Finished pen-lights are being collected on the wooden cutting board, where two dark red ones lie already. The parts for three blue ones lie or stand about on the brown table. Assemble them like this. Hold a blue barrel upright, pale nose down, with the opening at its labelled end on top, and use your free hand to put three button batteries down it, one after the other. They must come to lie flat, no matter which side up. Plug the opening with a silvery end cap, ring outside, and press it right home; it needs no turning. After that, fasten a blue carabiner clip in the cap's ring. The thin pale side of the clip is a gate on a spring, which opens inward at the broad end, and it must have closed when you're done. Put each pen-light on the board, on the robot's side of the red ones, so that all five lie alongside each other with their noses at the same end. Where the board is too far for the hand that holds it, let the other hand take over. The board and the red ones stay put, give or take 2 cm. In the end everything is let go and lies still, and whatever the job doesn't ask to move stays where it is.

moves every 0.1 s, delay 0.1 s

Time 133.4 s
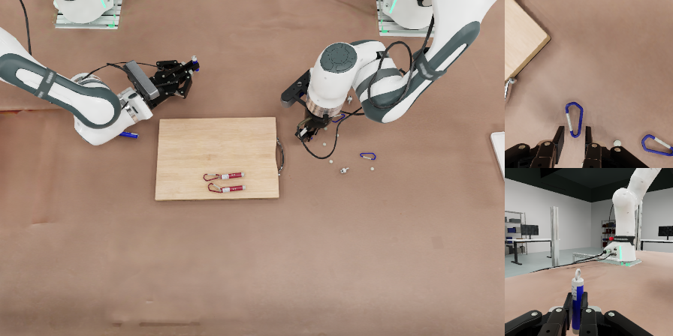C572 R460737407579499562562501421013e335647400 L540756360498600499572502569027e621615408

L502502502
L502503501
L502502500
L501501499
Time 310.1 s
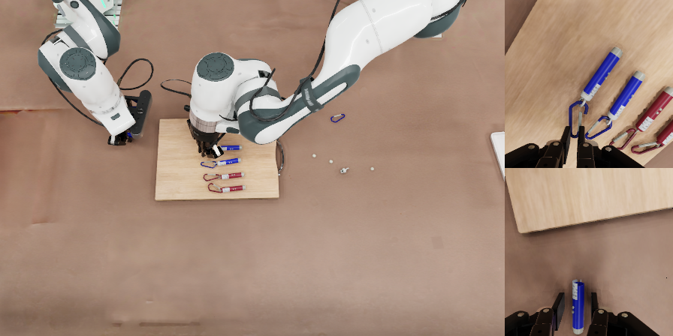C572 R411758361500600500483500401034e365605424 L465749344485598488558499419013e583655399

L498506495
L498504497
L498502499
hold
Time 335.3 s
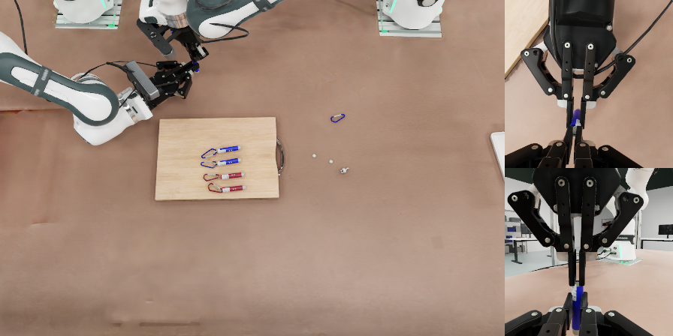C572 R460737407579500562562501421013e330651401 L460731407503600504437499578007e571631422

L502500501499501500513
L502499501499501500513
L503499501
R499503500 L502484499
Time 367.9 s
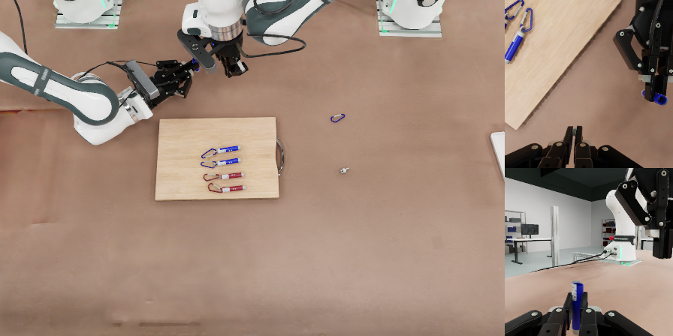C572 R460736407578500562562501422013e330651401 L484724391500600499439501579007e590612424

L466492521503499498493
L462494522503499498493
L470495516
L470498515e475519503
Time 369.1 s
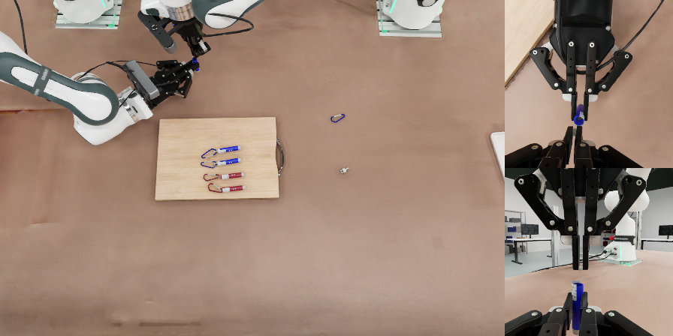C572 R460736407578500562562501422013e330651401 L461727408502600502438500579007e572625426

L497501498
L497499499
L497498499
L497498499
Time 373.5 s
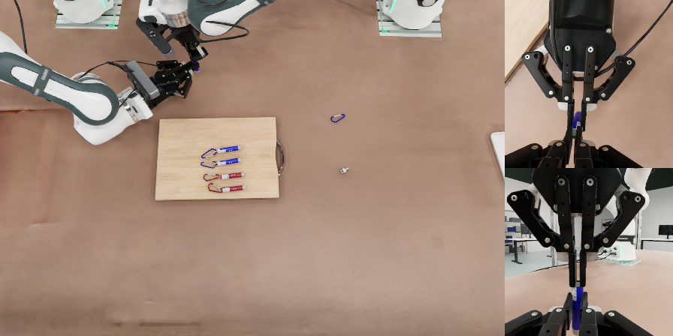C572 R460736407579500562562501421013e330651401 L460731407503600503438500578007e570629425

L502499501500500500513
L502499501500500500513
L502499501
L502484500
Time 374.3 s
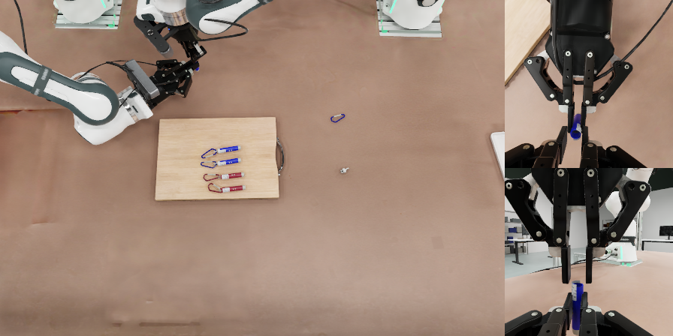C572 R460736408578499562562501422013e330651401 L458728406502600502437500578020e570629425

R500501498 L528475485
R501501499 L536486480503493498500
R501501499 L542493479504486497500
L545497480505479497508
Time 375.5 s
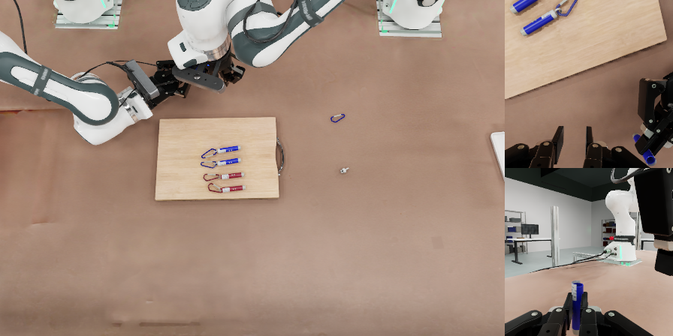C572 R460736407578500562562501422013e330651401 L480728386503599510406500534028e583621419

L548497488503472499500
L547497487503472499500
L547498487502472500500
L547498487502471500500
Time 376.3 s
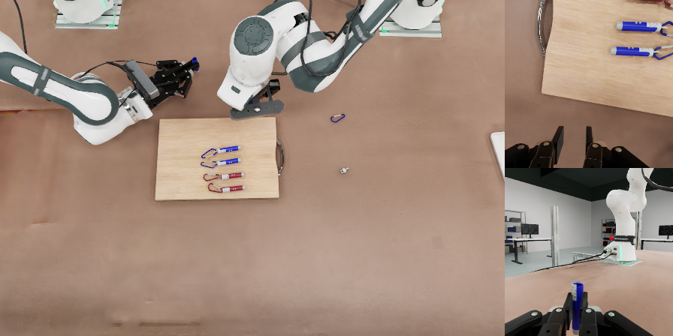C572 R460736407578500562562501422013e330651401 L498732375498599516401500484028e593615418

L547498488502471501500
L547498488502471501500
L546497489502471501500
L546497488502471501500
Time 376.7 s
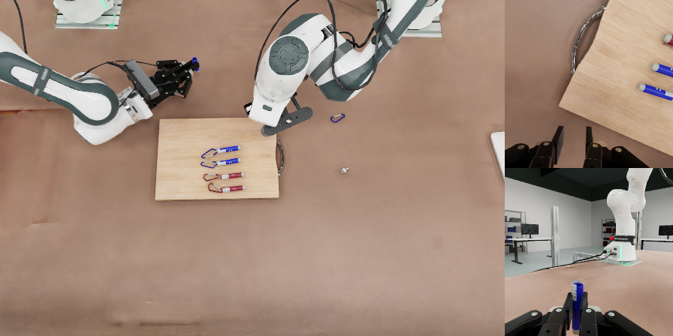C572 R460736407578500562562501422013e330651401 L509735368491598517411500455028e599612418

L546497488502471501500
L546498488501471502500
L546498489501470502500
L547498489501470502500
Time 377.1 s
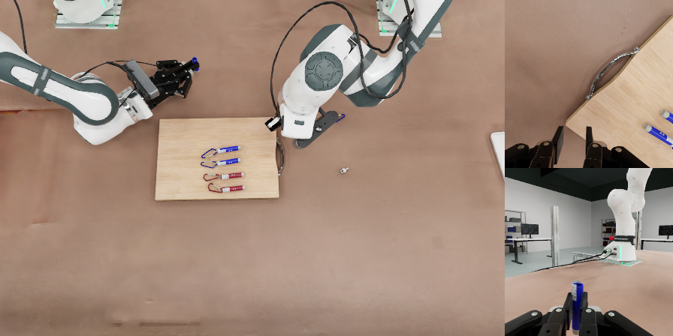C572 R460736407578500562562501422013e330651401 L519737362485598516426500433028e603610419

L547498489501470502500
L547497489501470502500
L546497489501470502500
L546497489501470502500
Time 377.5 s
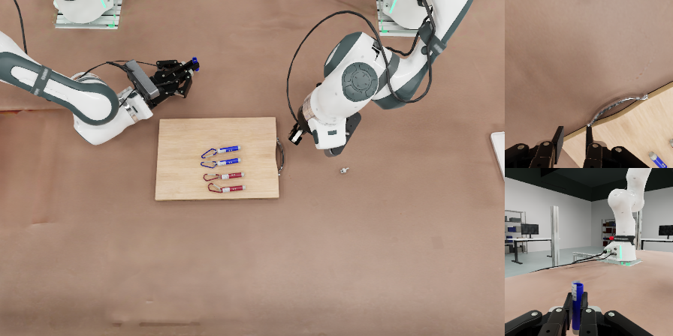C572 R460736407578500562562501422013e330651401 L529739356479597513447500415028e607608419

L546497489501470502500
L547497489501470502500
L547497489500471502500
L547497489500470502500
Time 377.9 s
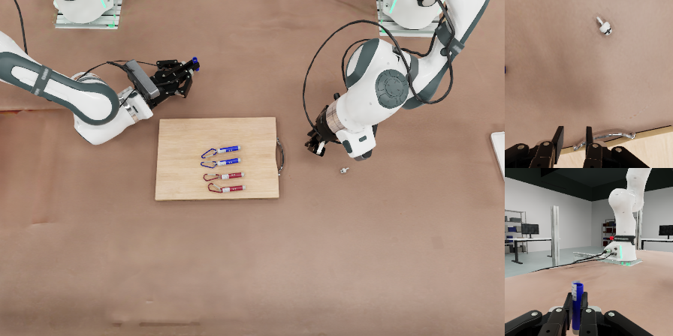C572 R460736408578500562562501422013e330651401 L538742349473596508472501404028e610607419

L546497489500470502500
L546497489500470502500
L547497489500470502500
L547497489499470501500
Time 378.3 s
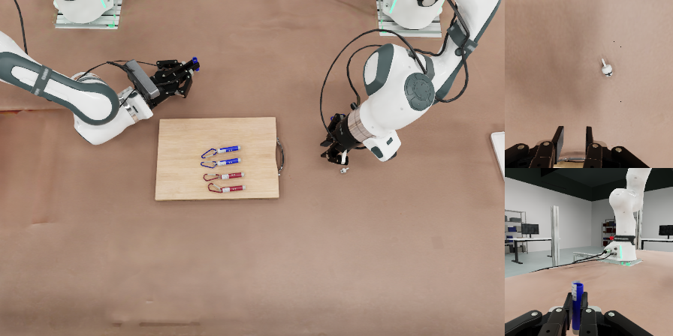C572 R460736408578500562562501422013e330651401 L548744343469595501499501400028e613606419

L547498489499470501500e505488515
L545499491499470502500
L543501493499470502500
L536506496499477501500
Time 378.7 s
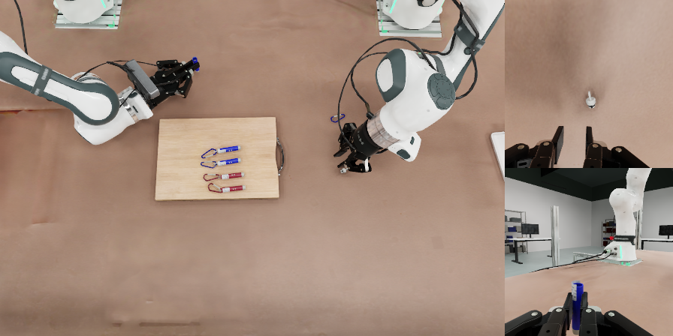C572 R460736408578500562562501422013e330651401 L558746337468594492527501404028e614606418

L530511500500483500500
L523509502500489500500
L518513502500492500500
L515514503500494500500
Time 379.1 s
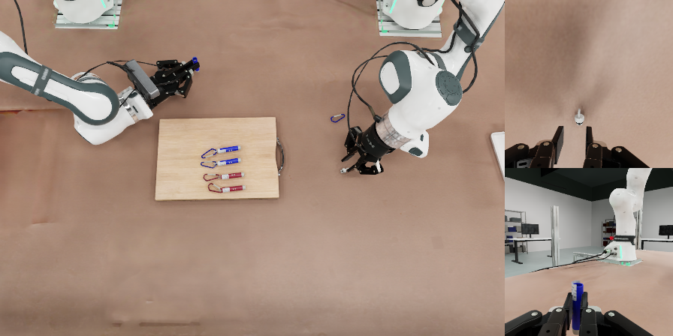C572 R460736408578500562562501422013e330651401 L563749335469594487540500408028e615607418

L513514503500495500500
L512512503500496500500
L511510502499497500500
L510507501
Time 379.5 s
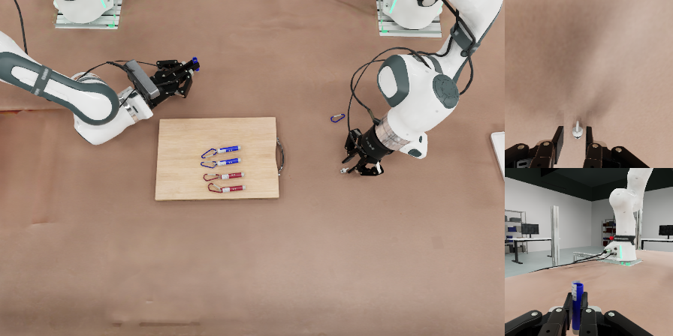C572 R460736407578500562562501422013e330651401 L564754335470594487542501409028e615609415

L509505500
L508504500
L508503500
L508503500
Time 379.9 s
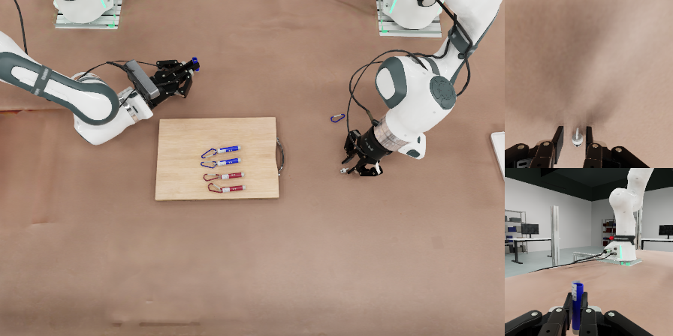C572 R460736407578500562562501422013e330651401 L565756336470595487542500409028e614610414

L508502499
L509501499
L509501498
L509501498
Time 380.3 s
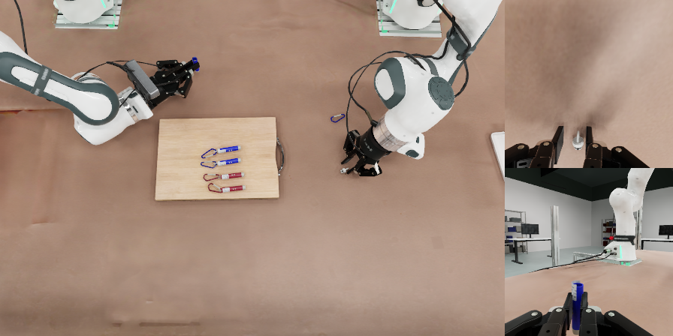C572 R460736407578500562562501422013e330651401 L564757336471595487542500409028e614611413

L509500499
L508499499
L508499499
L508498499
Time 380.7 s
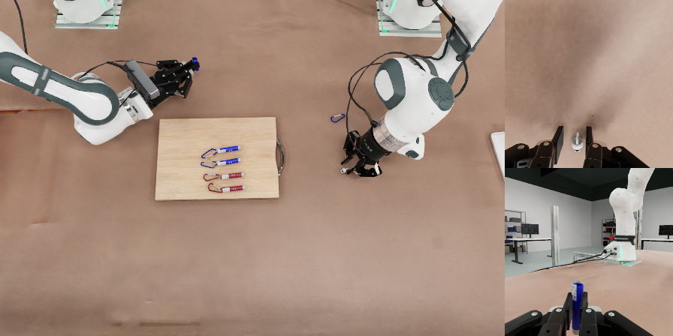C572 R460736407578500562562501422013e330651401 L565757336470595487543500410028e615611413

L508498499
L508499500
L506499501
L504500503
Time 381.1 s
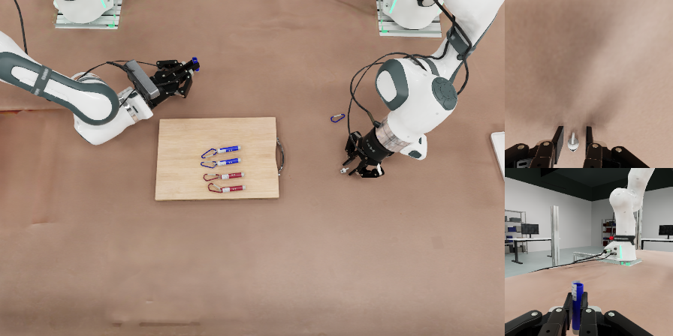C572 R460736407578500562562501422013e330651401 L566757335470594485543500410028e615611413

L502500504
L501500504
L501500503
L501499502
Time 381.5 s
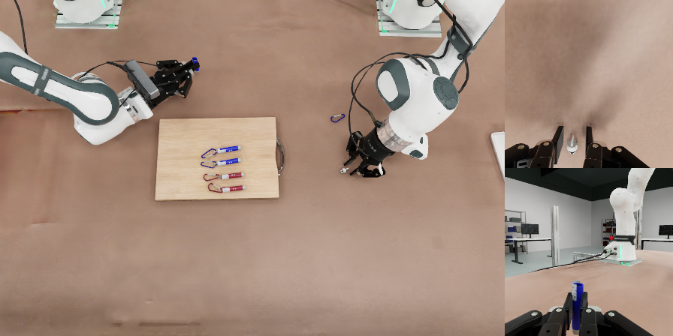C572 R460736407578500562562501422013e330651401 L566757335470594485544500410028e616611413

hold
hold
hold
hold
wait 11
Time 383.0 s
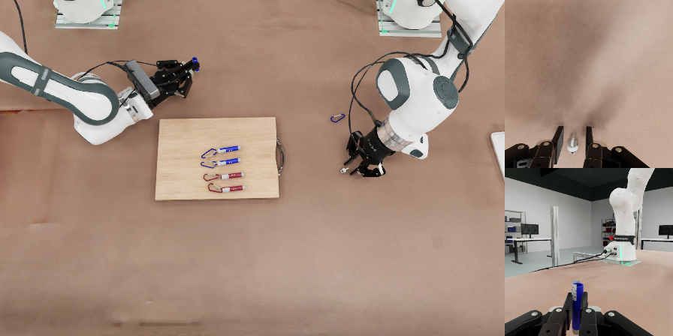C572 R460736407578500562562501422013e330651401 L566757335470594485544499410028e616611413

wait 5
L501500500
L501500501
L501500501501500500472
L501500501501500500472
L501500500501500501474
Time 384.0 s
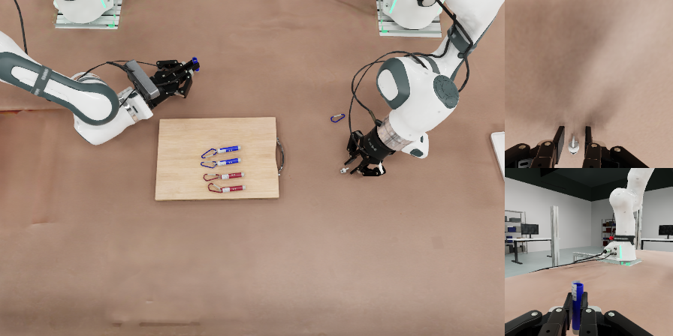C572 R460736407578500562562501422013e330651401 L567757336470594485544500410018e616611413

L501500501501500501491
hold
hold
hold
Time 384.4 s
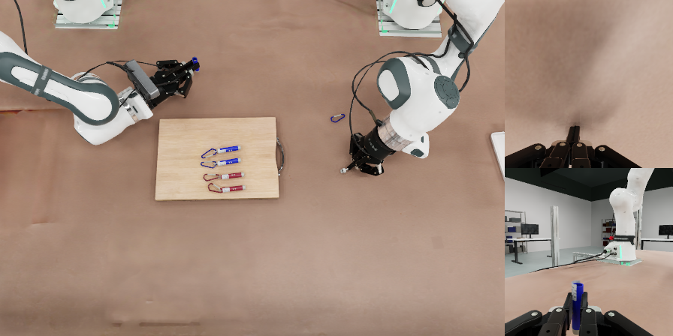C572 R460736407578500562562501422013e330651401 L567757336470594485544500410002e616611413

hold
hold
hold
L498500499
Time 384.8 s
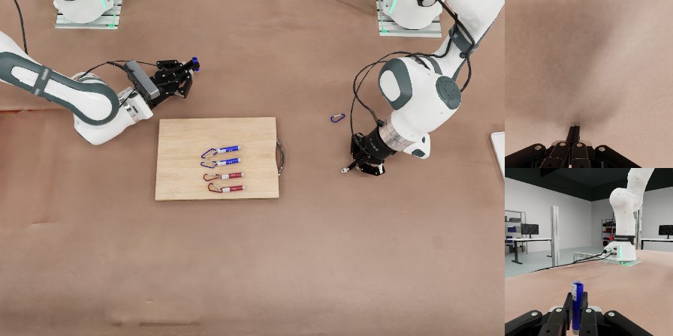C572 R460736407578500562562501422013e330651401 L568757336470594486544501410002e616610413

L498487499
L498474499
L498470500499507500499
L499470501499513499499
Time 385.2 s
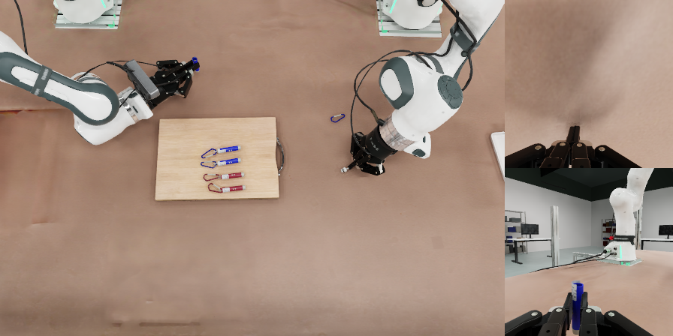C572 R460736407578500562562501422013e330651401 L567754336468594486543501410002e616609415

L501477504500519498499
L503484506500523497499
L502491507500525494499
L499495506500526492499
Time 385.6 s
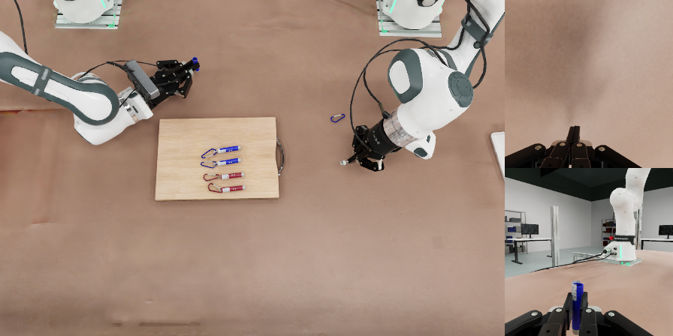C572 R460736407578500562562501422013e330651401 L565746338466594492525501403002e617605420

L494497506500526491499
L490499505499526491499
L489500505499526490499
L489501506498526490499
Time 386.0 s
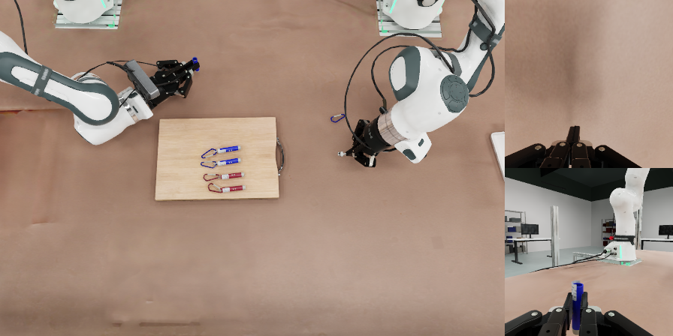C572 R460736407578500562562501422013e330651401 L563745342471596501499501400002e617604421

L489501506497526490499
L490501505497526490499
L491501505496526490499
L491501505496526490499
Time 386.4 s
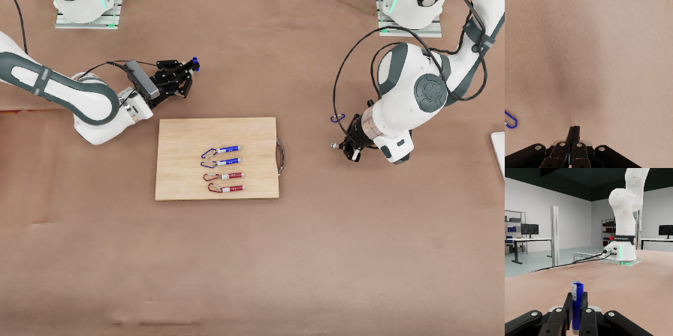C572 R460736407578500562562501422013e330651401 L559745346479598506476501403002e614604422

L491501504495526490499
L491500504494526490499
L491500504493527491499
L491499504493527491499
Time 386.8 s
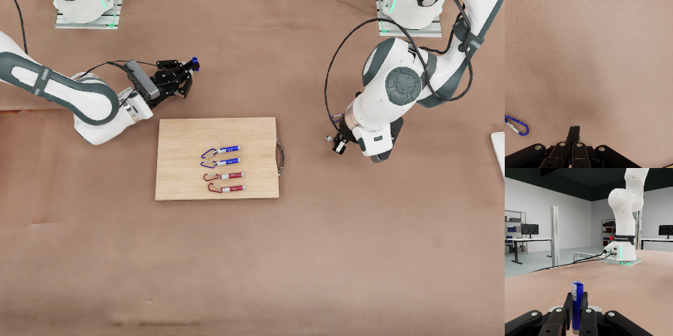C572 R460736407578500562562501422013e330651401 L555745351489599507449501414002e611604423

L491499505493526491499
L491499505492526491499
L491499506492526492499
L491499507491527493499
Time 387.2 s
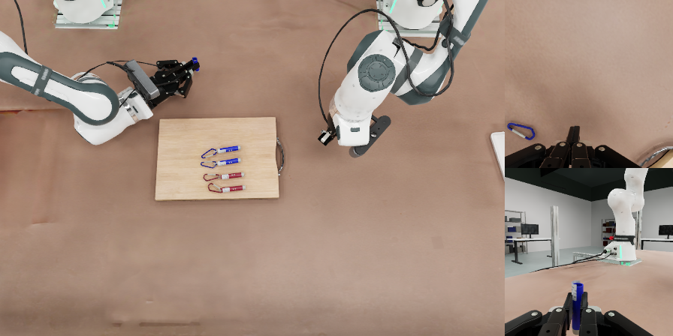C572 R460736407578500562562501422013e330651401 L551744354497600504428500430002e609604424

L492499508491527493499
L492498508490527494499
L490498508489526495499
L488498508489527497499
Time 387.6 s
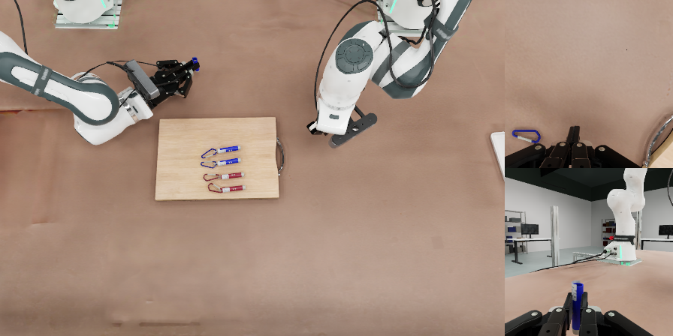C572 R460736407578500562562501422013e330651401 L548744358503600499414502449002e607603426

L487498509489527498499
L487498509489527498499
L486498510488527499499
L485498510488527499499
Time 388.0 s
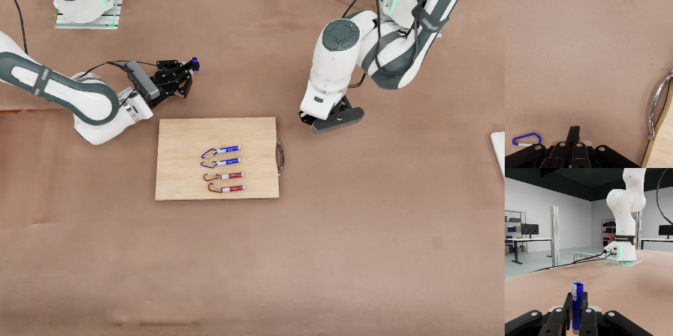C572 R460736407578500562562501422013e330651401 L545744362504599489403501475002e605602430

L481497514483519499499
L478496517478511499499
L475496521474504499499
L471495526473500500499
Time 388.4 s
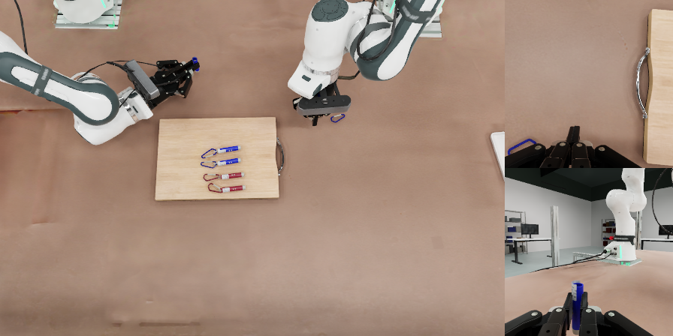C572 R460736407578500562562501422013e330651401 L541744365504596472400502494002e603600433

L468495527473499501499
L470494525473499501499
L471495523472499501499
L471495521472499501499
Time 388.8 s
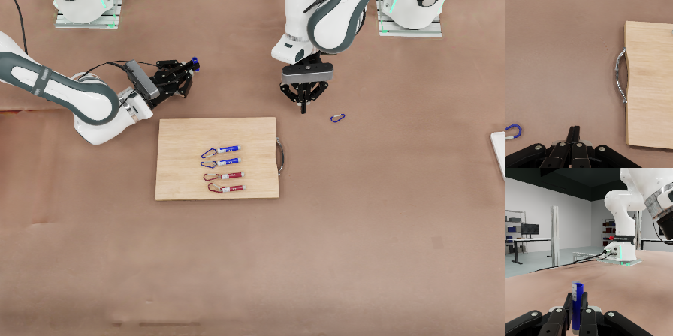C572 R460736407578500562562501422013e330651401 L533744374506585447400503493002e597600440

L471498521473499501499
L469502522473500501499
L466507523474500501499
L463511524474501501499
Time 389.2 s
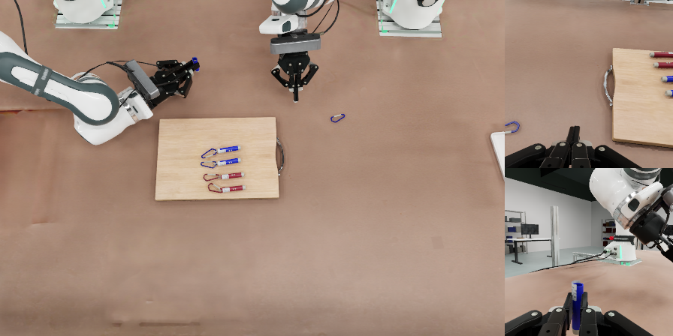C572 R460736407578500562562501422013e330651401 L529739381510566426401503489002e590601446

L459514522474501501499
L457516521473501501499
L459523516479502502499
L463530512484503502499
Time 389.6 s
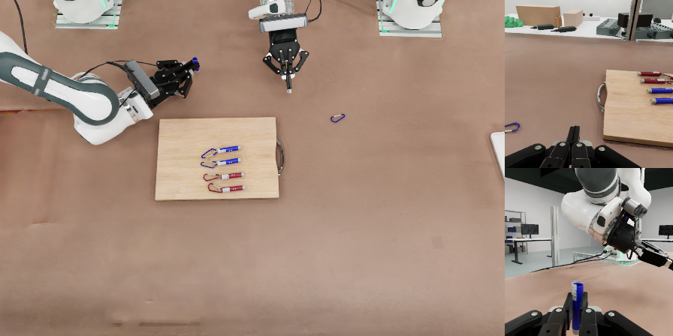C572 R460736407578500562562501422013e330651401 L524737388514544411401504487002e579607450

L470534505491503503499
L476533499495503504499
L479528496497503504499
L481523496498503505499
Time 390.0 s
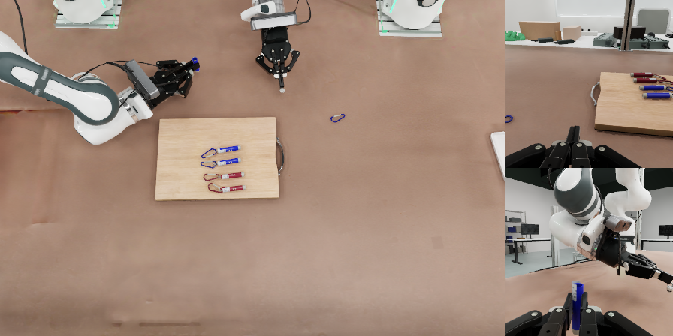C572 R460736407578500562562501422013e330651401 L520743391515535407401505486002e570615451

L482521497498503505499
L482519497499503505499
L483519497499504505499
L483519497498504504499e485516504
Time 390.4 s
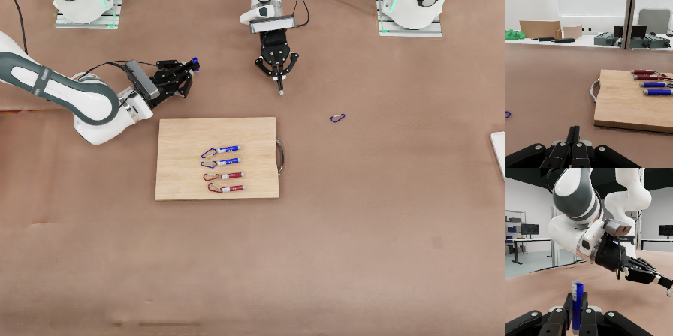C572 R460736407578500562562501422013e330651401 L519745391515535407401504486002e568617450

L483520497498504504499e485516504
L483520498499504504499
L482521500499504505499
L482520500499504505499
